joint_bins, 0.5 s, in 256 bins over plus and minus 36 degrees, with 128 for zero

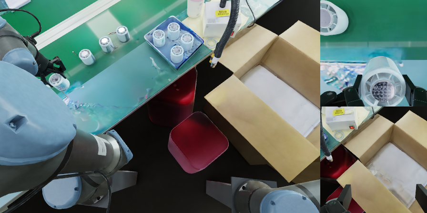R joints -73 -55 -111 -76 82 14, 379 -369 425, 48 -1 -88, 0 -100 1, 87. L joints -44 -87 -126 -57 90 1, 377 502 113, 0 0 -100, 70 -72 0, 57. Camera 69 2 763, 33 9 -94, 11 -99 -6

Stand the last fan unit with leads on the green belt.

128 128 128 128 128 128 255 127 65 168 151 128 127 48
